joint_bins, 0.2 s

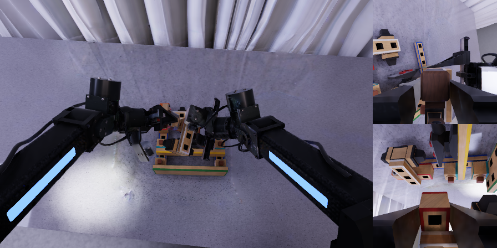R joints 18 110 69 -13 -39 -48, 397 -2 140, 23 75 -62, -97 22 -9, 31. L joints -11 104 70 -20 47 159, 400 53 195, 27 -78 -57, -21 -62 75, 36. Camera 150 -6 709, 42 3 -91, 2 -100 -2

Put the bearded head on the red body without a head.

129 128 130 129 124 128 52 126 130 127 130 128 127 66
